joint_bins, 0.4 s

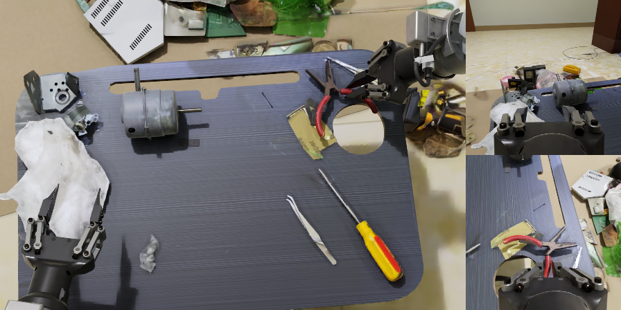R joints 41 51 -114 69 66 2 -44, 557 -217 27, 8 49 -87, 99 -15 0, 12. L joints 98 -71 -30 -130 -15 24 -1, 411 190 105, 90 -18 -39, -19 -98 1, 56. Camera 161 -4 1137, 27 -2 -96, -8 -100 0

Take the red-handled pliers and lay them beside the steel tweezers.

142 116 137 162 126 101 143 0 90 164 162 119 93 185 93 74
